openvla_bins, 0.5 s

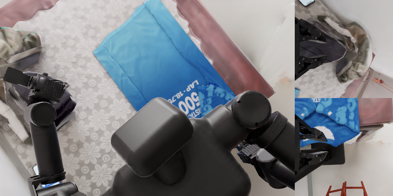R 361 207 1436, 0 16 99, 55 82 -14, 36. L -417 -35 1362, -43 0 90, 31 -94 15, 44. Camera 1505, 0 -16 -99

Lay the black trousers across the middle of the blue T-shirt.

128 128 128 128 128 128 89 129 132 144 128 128 128 111
